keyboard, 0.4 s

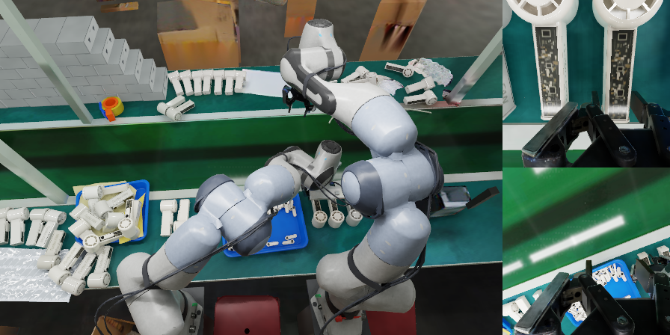R 167 852 758, -6 100 -7, 94 4 -34, 56. L 264 1168 558, 1 100 -7, -100 0 -6, 44. Camera 1192, -1 86 52, 100 1 0

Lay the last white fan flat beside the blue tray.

R> w1 L> r43 w1
